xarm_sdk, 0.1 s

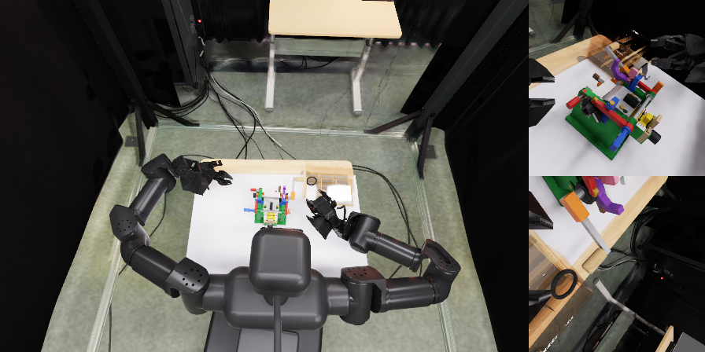R 432 -175 154, 82 36 -45, 53 -76 37, 57. L 472 196 210, 5 -81 -59, -58 46 -67, 15. Camera -88 36 1337, 46 1 -89, 3 -100 1
right.set_servo_cartesian([432.2, -174.9, 153.7, 140.8, -54.3, 68.6])
right.set_gripper_position(461)
left.set_servo_cartesian([472.1, 195.9, 210.2, -131.2, -26.5, -155.1])
left.set_gripper_position(125)

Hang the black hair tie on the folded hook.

right.set_servo_cartesian([457.0, -177.5, 174.4, 141.2, -47.9, 74.2])
right.set_gripper_position(470)
left.set_servo_cartesian([472.1, 196.0, 210.3, -131.2, -26.5, -155.1])
left.set_gripper_position(123)
